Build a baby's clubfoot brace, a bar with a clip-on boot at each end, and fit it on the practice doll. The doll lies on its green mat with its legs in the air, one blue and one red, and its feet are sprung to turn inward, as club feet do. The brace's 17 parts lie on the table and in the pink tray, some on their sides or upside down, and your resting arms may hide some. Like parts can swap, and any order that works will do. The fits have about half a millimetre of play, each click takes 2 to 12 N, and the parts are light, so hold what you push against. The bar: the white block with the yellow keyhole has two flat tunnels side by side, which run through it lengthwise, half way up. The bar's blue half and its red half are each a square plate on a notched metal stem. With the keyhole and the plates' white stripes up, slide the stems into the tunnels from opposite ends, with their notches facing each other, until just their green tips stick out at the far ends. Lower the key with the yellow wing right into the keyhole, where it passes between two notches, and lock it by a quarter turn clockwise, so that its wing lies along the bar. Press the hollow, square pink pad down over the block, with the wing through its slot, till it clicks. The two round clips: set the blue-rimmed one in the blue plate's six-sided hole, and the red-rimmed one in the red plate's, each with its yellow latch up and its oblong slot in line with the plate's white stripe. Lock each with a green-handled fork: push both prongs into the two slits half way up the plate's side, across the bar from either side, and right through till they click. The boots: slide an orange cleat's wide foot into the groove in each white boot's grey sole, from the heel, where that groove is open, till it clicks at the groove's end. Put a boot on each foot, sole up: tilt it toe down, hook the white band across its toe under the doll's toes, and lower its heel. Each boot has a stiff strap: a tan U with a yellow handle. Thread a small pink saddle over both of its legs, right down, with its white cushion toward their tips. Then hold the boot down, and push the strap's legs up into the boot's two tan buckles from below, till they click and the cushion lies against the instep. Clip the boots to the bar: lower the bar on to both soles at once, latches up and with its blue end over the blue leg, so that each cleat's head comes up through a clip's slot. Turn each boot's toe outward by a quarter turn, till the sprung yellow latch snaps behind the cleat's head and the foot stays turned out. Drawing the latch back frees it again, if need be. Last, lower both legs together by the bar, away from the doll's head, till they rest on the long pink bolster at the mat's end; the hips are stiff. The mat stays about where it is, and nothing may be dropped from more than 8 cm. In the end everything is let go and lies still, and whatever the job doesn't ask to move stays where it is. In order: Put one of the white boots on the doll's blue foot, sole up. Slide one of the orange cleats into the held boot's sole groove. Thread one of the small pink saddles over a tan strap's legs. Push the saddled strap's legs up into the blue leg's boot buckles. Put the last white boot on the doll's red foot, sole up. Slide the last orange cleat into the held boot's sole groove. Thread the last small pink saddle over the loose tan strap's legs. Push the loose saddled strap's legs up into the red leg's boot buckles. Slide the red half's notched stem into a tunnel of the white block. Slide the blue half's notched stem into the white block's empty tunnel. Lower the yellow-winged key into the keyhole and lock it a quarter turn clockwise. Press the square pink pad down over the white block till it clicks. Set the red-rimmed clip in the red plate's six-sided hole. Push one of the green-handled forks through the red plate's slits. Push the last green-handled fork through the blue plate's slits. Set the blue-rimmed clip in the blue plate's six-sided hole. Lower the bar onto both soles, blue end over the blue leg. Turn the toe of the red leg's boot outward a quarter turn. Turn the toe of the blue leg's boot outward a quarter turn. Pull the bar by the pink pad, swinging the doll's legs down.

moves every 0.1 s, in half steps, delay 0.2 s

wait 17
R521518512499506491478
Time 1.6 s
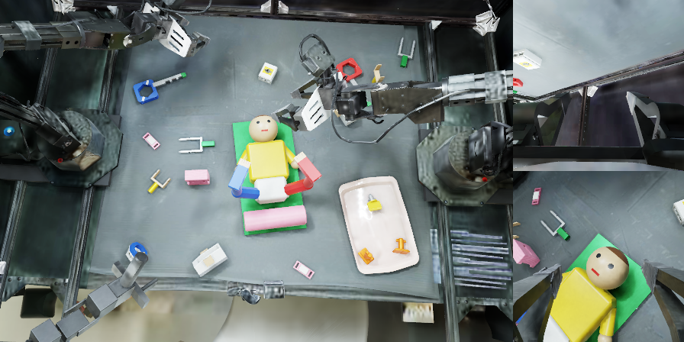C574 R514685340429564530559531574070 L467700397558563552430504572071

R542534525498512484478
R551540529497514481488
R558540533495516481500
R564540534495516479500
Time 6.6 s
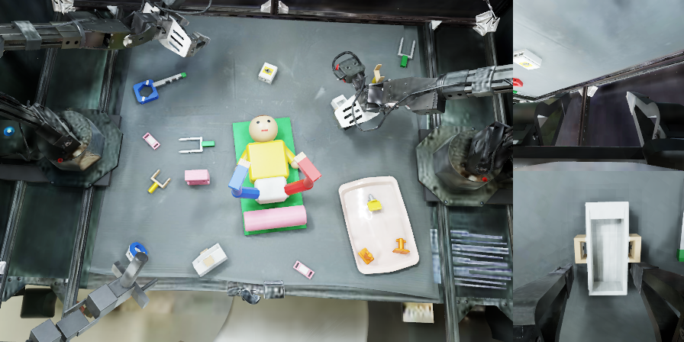C574 R559724350485596524587502549049 L467700397558563552430504572071

R503506499
R504506500
R502506501
R501506498
R503506499
R503506499
R503506499
R501506498
R503506499
R500504500
R500504500500502500460 L513482511485500505482
R500504500500502500460 L524468522472500511482
R501504498500502500465 L541462516463504507490
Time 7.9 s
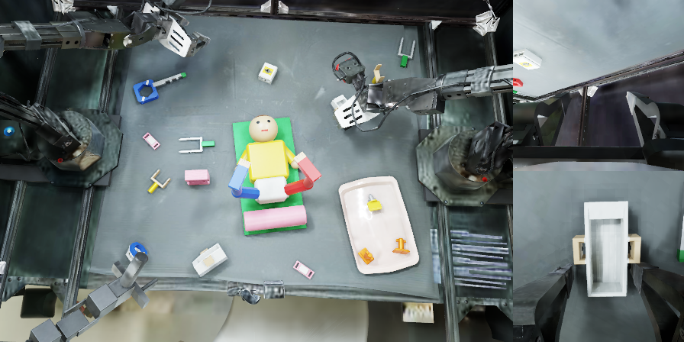C574 R559724351485596524587502549042 L467700397557564552431504572067

R501506498498500499468 L547470506462510504500
R501506498499500497468 L553474491462518498500
R501504498499500497468 L556474483464522494500
R500476500 L557468479465524491500
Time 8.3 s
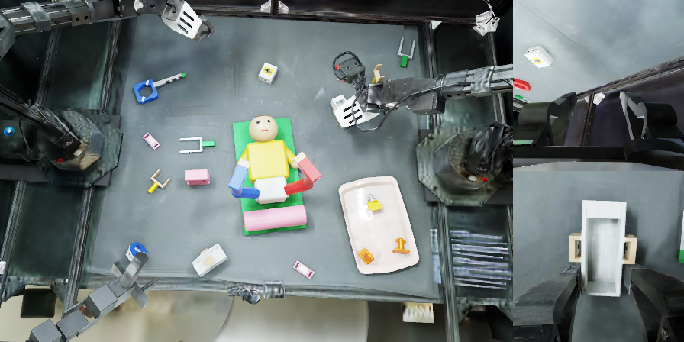C574 R559724351485596524588502548032 L473697398555576534433516573054

R497448501500500500490 L560464478468526488500
R484436509505500515490 L560456478472528483500
R469440514508498529490 L558454478473530481500
R461458517511496539490 L553450480476530478500
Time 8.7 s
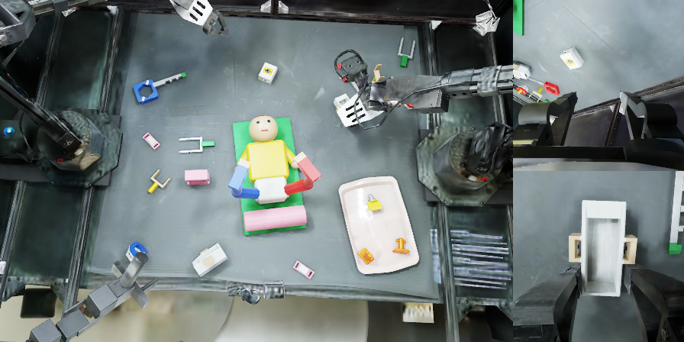C574 R560720350486596524587501549032 L483694393561579508446534577054

R464478516510496540490 L551448479477532476500
R457486517510494540490 L548446480480530475500
R448484518509494542490 L546448481480530473500
R441480520507494542490 L543450484481530471500
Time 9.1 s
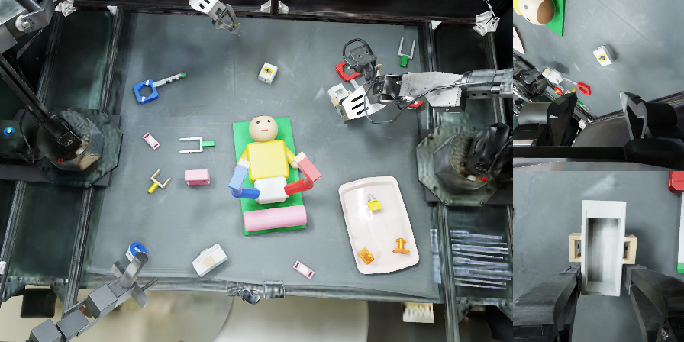C574 R554713353465589528584516551032 L492688389569571484465551578054

R436478520507494542490 L539454489481530471500
R436480520508492540490 L535458492482530469500
R434478519506492539490 L533460493483530467500
R433474519506492539490 L520464497488518476500
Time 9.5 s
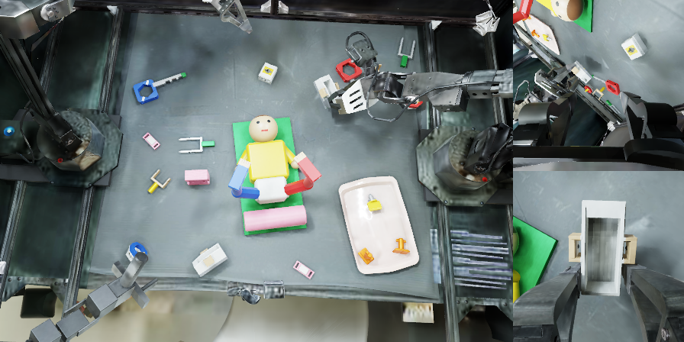C574 R544709356443576531575534556032 L499684386573557463487565575054

R433470517506490539490 L511468500495508485500
R433464517506490541490 L504474500501502492500
R435458518507490543490 L504476501503502493500
R439454519507492543490 L502476501503502493500
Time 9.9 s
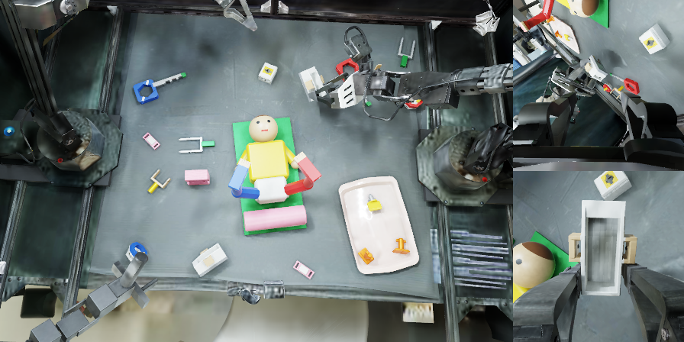C574 R534705359425559530563548561032 L502682385574547452500571570054

R441452518505492543490 L501476503503502493500
R444452517505490543490 L502476501503502493500
R446452518504490545490 L502476501503502493500
R448454523504490545490 L503476503503502493500
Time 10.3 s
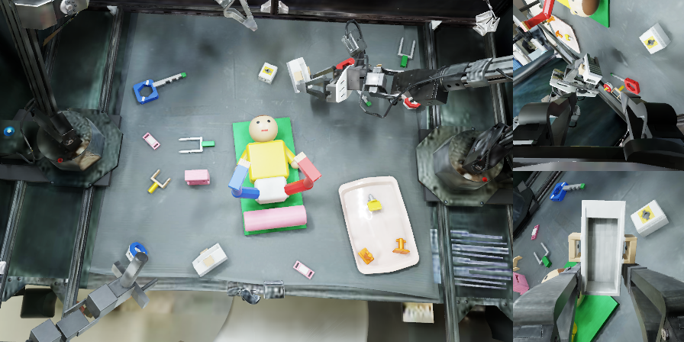C574 R525698361412539527546559566032 L502682385574547452500571570054

R448458523504490545490 L502478501503502493500
R454468525502492539490 L502478501502500494500
R462476526501492535490 L502478501502500494500
R467480524501494530490 L502476501502500494500
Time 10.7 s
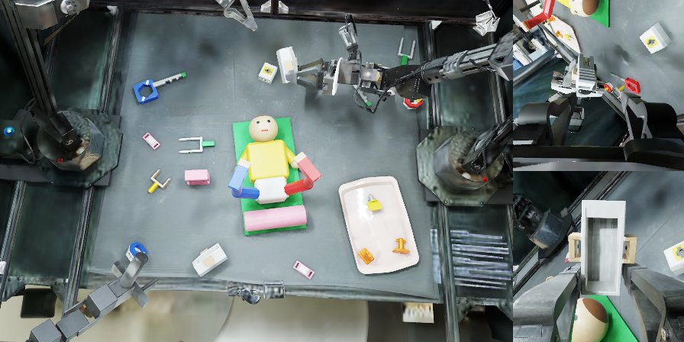C574 R518692364404516522527567570032 L502682385574547452501571570054

R476486518500496522490 L501476503502500494500
R479488515502496518490 L500478500502502494500
R482490514502496518490 L499478502502502494500
R483494517500498517490 L502476501502500494500
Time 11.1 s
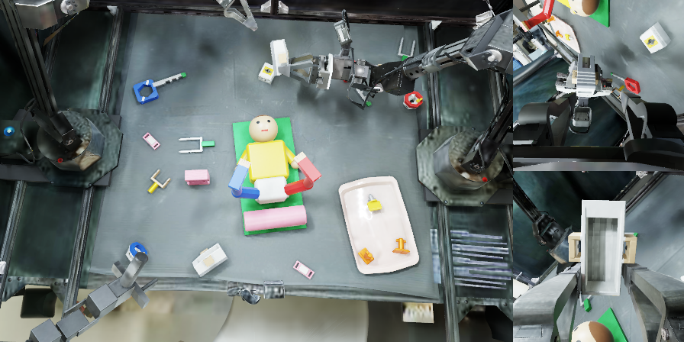C574 R514690367402501518514570570032 L502682385574547452500571570054

R485492518500498517490 L501478503502500494500
R485492516500496517490 L501478503504500495500
R487492516500498517490 L502476501502500494500
R489492511500498511490 L499478502502502494500
